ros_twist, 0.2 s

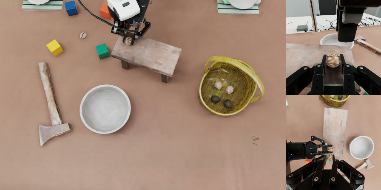R 376 -44 277, 0 0 -100, 97 -25 0, 26. L 378 -28 208, 92 -25 -29, -26 -97 1, 32. Camera 873 49 1033, -31 -2 -95, -3 100 -1

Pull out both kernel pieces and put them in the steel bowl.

right_twist: {linear: {x: 0.000, y: 0.000, z: 0.000}, angular: {x: 0.00, y: 0.00, z: 0.00}}
right_gripper: {position: 0.000}
left_twist: {linear: {x: 0.000, y: 0.000, z: 0.000}, angular: {x: 0.00, y: -0.02, z: 0.00}}
left_gripper: {position: 0.055}
